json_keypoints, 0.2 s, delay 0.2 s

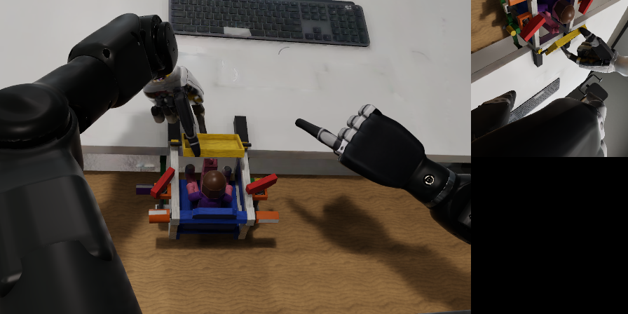R 446 -17 157, 59 55 -60, -7 77 64, 86, tips -22 68 170, -24 165 174, -27 102 120, -46 104 116, -64 103 111. L 500 147 54, -54 -37 -75, 84 -15 -53, 69, tips -7 75 167, -7 159 176, 7 99 121, 26 105 118, 44 109 116. Camera 8 192 713, 57 -13 -81, -2 -99 14
{"right": {"points": [375.3, -82.3, 228.3, 449.0, -57.2, 122.8, 442.0, 24.1, 190.6], "thumb": [-21.9, 68.5, 170.0], "index": [-23.6, 165.2, 173.9], "middle": [-27.0, 101.9, 120.4], "ring": [-45.6, 104.1, 115.9], "little": [-63.9, 102.5, 111.1]}, "left": {"points": [565.6, 191.4, 144.8, 537.9, 140.2, 30.8, 463.1, 153.5, 78.0], "thumb": [-6.7, 75.5, 166.8], "index": [-6.7, 158.6, 176.4], "middle": [6.6, 99.2, 121.4], "ring": [25.7, 105.5, 118.1], "little": [44.3, 108.6, 115.6]}}

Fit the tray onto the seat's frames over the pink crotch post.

{"right": {"points": [375.3, -82.4, 228.3, 449.2, -59.2, 120.9, 441.8, 26.2, 192.3], "thumb": [-21.9, 68.9, 170.0], "index": [-23.7, 164.7, 174.0]}, "left": {"points": [564.9, 190.7, 142.2, 518.1, 143.5, 39.8, 480.8, 150.5, 63.4], "thumb": [-6.7, 75.2, 166.8], "middle": [6.6, 99.2, 121.5], "little": [44.3, 108.6, 115.7]}}
